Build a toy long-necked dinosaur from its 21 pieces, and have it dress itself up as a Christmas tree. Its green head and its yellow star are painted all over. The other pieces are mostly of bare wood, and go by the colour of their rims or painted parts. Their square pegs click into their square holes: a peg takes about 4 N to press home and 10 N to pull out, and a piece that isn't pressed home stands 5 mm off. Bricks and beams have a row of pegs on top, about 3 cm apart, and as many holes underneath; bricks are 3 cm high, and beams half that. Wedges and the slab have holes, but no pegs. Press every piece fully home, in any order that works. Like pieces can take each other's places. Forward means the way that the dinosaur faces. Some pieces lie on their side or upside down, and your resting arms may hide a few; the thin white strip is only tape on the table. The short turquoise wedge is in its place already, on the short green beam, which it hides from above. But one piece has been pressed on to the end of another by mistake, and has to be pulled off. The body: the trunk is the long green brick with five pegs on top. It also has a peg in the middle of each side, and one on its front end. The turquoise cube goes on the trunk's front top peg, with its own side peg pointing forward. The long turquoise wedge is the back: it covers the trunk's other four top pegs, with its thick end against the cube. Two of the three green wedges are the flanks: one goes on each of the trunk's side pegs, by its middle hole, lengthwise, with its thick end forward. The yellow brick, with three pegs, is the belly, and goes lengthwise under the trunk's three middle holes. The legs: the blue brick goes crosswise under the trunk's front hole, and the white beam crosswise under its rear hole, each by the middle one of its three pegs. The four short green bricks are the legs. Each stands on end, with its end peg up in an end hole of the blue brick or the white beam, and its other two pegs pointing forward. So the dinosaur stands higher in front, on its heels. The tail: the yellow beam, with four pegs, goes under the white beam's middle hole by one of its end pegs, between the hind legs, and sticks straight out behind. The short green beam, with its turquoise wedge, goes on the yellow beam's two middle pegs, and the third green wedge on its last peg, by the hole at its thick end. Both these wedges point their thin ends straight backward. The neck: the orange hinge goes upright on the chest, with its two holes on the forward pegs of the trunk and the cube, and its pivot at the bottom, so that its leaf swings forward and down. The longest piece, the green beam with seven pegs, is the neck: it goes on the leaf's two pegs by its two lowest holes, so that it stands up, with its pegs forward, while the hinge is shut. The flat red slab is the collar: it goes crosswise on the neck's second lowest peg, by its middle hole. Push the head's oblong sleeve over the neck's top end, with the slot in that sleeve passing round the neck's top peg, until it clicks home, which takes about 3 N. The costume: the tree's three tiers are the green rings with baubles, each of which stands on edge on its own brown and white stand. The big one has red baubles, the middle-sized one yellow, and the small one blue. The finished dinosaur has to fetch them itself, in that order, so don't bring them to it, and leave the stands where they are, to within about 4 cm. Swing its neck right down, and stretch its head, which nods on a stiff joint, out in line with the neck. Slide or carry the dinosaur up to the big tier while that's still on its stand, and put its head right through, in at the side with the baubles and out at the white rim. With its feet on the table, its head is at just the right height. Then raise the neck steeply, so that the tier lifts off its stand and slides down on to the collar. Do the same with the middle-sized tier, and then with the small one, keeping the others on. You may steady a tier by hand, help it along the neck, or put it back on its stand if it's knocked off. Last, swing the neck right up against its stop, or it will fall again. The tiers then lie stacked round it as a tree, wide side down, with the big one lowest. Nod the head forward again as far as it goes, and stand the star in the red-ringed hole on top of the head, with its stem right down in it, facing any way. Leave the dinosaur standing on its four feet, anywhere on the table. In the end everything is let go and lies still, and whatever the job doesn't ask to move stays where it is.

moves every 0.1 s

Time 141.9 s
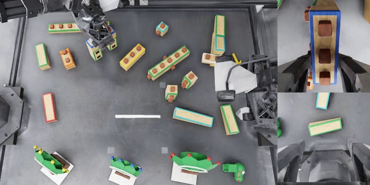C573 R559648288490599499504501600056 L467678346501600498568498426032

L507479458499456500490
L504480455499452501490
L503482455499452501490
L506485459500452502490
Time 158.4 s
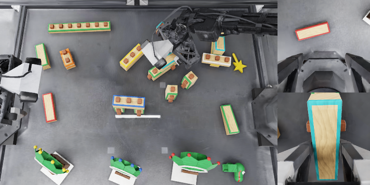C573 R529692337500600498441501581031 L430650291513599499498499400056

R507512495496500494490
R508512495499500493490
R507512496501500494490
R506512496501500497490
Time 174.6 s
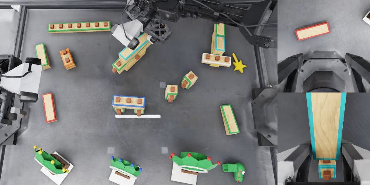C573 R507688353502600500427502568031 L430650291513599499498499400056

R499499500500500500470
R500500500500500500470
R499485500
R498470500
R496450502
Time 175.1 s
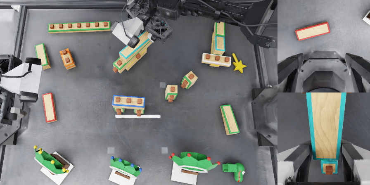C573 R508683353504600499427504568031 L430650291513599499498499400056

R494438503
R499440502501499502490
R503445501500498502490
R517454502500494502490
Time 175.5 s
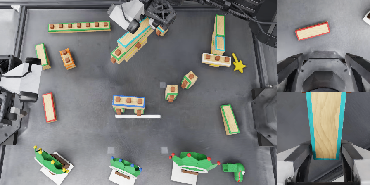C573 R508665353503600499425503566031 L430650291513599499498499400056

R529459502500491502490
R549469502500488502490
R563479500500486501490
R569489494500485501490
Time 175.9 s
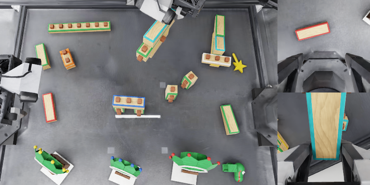C573 R525653352501600499414501552031 L430650291513599499498499400056

R571495489499484500490
R570504482499484500490
R569509478499484500490
R563517476499486500490
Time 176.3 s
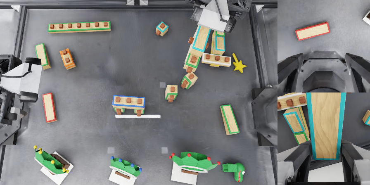C573 R550652345499600500405499532031 L430650291513599499498499400056

R557523475498487499490
R544532479498490499490
R534538483498493498490
R519546490498496498490
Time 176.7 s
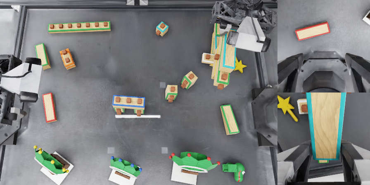C573 R564660338498600501402498519031 L430650291513599499498499400056

R510550494497498498490
R506546497497500498490
R505541498497501497490
R504528498497500497490
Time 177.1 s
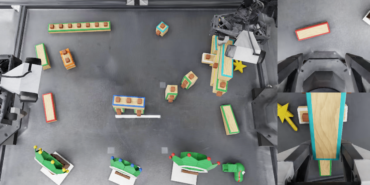C573 R566671337496600502402496518031 L430650291513599499498499400056

R504520498497500496490
R503514499497500497490
R503513498497500496490
R503512498496501496490
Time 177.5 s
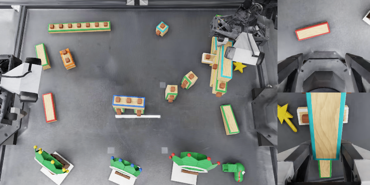C573 R566673337497600501402497518031 L430650291513599499498499400056

R503512498496501496490
R502509499497500498490
R502505499
R501502500
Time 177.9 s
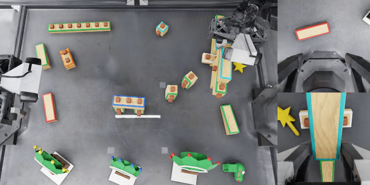C573 R566675337499600499402499518031 L430650291513599499498499400056

hold
hold
hold
hold
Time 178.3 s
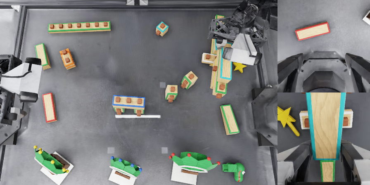C573 R567675337499600498402499518031 L430650291513599499498499400056

R499507500502499499490
R498513499504498499490
R499513498504498499490
R498512497502498499490
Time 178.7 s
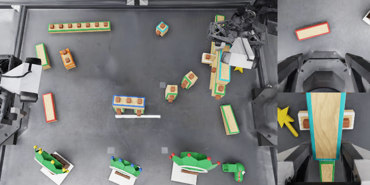C573 R567679337500600502401500517031 L430650291513599499498499400056

R499511498
R499510499
R499507499
R499507500
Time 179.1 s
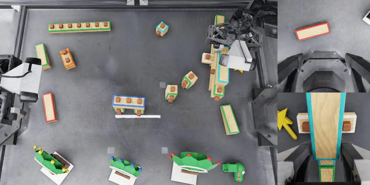C573 R567682337500600502401500516031 L430650291513599499498499400056

R500507501
R501508502
R501506501
R502503501
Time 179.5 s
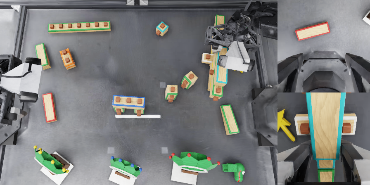C573 R566684338500600502401500516031 L430650291513599499498499400056

R501501500
R502501500
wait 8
R500501500
R499502500
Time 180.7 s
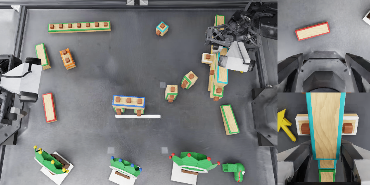C573 R567684338501600502401500516031 L430650291513599499498499400056

R500503500
R500503500
R500503500
R500503500
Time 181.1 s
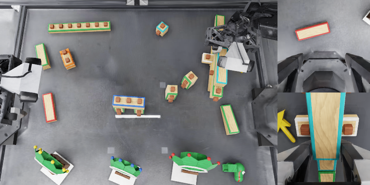C573 R567685338501600502401500516031 L430650291513599499498499400056

R500503500
R500503499
hold
hold
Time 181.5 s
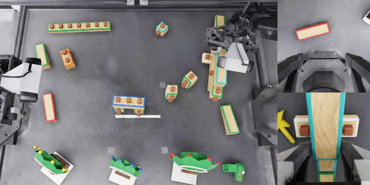C573 R567686338500600502401500516031 L430650291513599499498499400056

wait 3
R501503499
R501506499
R502508498499500499490
R503508498
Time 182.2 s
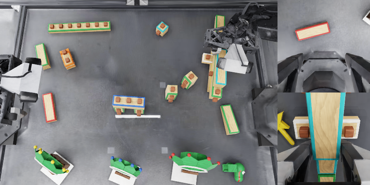C573 R567687338500600502401500516031 L430650291513599499498499400056

R503506498497500499490
R502504499495500500490
R502503498497500497490
R502503498500500494490
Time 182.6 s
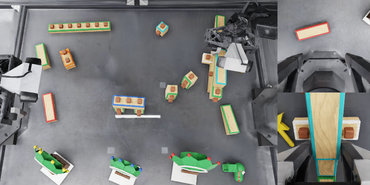C573 R567688338501600500401501516031 L430650291513599499498499400056

R502503498504499496490
R503503497505499500490
R504502497502499503490
R503502498498499505490
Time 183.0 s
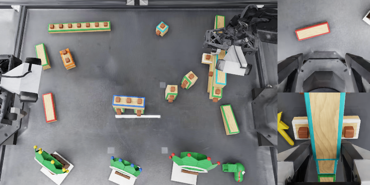C573 R567688338500600504401499516031 L430650291513599499498499400056

R502502498496499501490
R502502498495500497490
R502503498497500496490
R502503498500499497490
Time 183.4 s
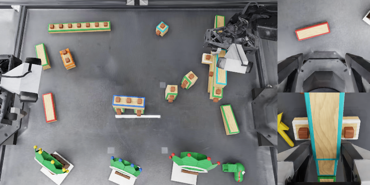C573 R567688338500600501401499516031 L430650291513599499498499400056

R502503498
R502503498
R502502499
R503502498
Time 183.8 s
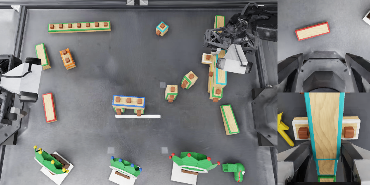C573 R567688338500600502401500516031 L430650291513599499498499400056

R503502498
R502502499
R502502499
R502502499
R501494499500500500490
R500486499
R501477489500504500490
R499469482501508502490
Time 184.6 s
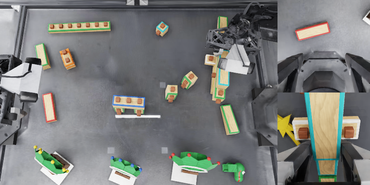C573 R568685335503600501402502519031 L430650291513599499498499400056

R500463467502513502490
R504461455501518502490
R504465451501521501490
R501469453500523501490
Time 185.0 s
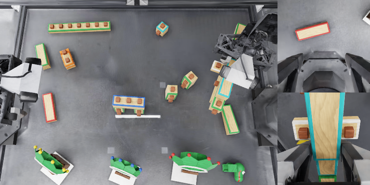C573 R569673320503600501410502543031 L430650291513599499498499400056

R490476462500523501490
R480482469500523501490
R465487476501522501490
R454490479502522502490
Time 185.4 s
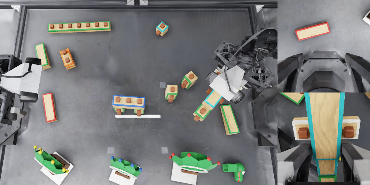C573 R563669310505600501428503569031 L430650291513599499498499400056

R458493484501517502490
R466494487501512502490
R478494494501506503490
R486494497501502503490
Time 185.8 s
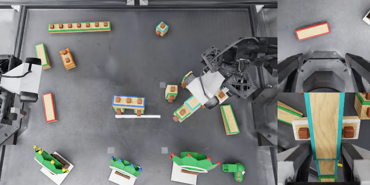C573 R555669306506600501438503578031 L430650291513599499498499400056

R490494500
R491493501
R491493500500500503490
R492493500500500503490
